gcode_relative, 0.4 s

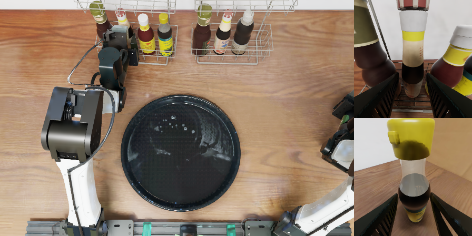R 376 -512 91, 77 -56 -29, -59 -81 1, 62. L 575 197 112, 98 -7 -21, -7 -100 1, 54. Camera 28 30 896, 34 1 -94, 0 -100 0

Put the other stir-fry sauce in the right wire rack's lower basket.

T1 G91 G1 X0.2 Y1.1 Z-1.3 A-0.1 B0.5 C0.2 S61.0
T2 G91 G1 X-62.0 Y4.8 Z6.5 A-0.1 B0.1 C0.0 S91.8
